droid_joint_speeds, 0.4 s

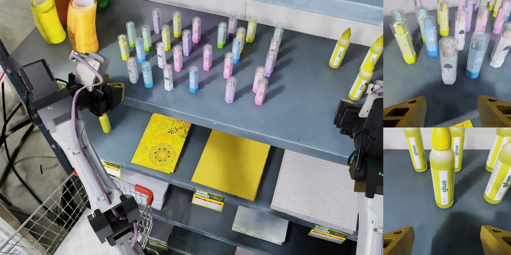R joints 2 77 103 -47 5 2, 378 -224 449, 93 -5 -36, -6 -100 0, 60. L joints 47 94 126 -80 62 44, 323 353 447, 86 -38 -35, -40 -92 2, 46. Camera -223 32 1124, 56 13 -82, 23 -97 0

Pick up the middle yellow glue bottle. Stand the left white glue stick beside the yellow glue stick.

[-0.01, 0.20, 0.00, 0.19, -0.01, 0.00, 0.30, -0.16, 0.12, 0.02, 0.19, -0.05, -0.11, 0.44]
